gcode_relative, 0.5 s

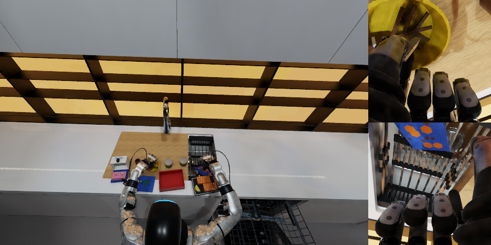R 391 -183 117, -4 17 -99, -98 -17 1, 52, tips -10 -63 143, -9 -130 145, 3 -82 91, 19 -84 92, 32 -91 84. L 427 154 40, -5 1 -100, 95 -30 -5, 4, tips 1 93 133, 0 112 135, 6 89 85, 19 95 84, 32 100 78. Camera -66 -42 963, 71 -1 -71, 1 -100 3

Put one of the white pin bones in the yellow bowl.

T1 G91 G1 X-0.3 Y0.0 Z-0.2 A0.0 B0.0 C0.0 S54.1
T2 G91 G1 X0.1 Y-0.1 Z-0.7 A0.0 B0.0 C0.0 S0.0
